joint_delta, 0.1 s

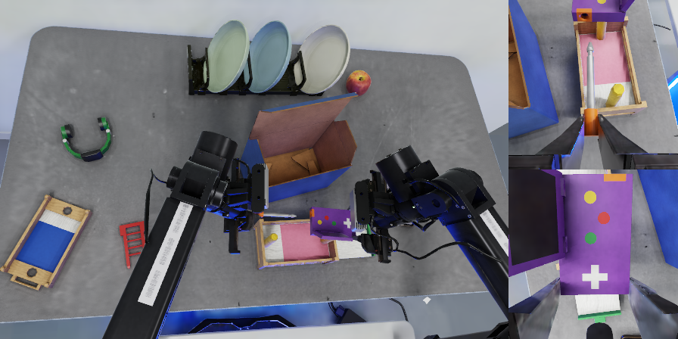R joints 27 99 103 -87 -11 -56, 283 -123 202, 0 21 -98, 99 -12 -3, 56. L joints -20 98 93 -70 36 69, 306 81 203, -3 -63 -77, -100 5 -1, 11. Camera 145 206 860, 35 -18 -92, -5 -98 17

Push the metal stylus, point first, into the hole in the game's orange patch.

R540492496511510516460 L494504509485505506489
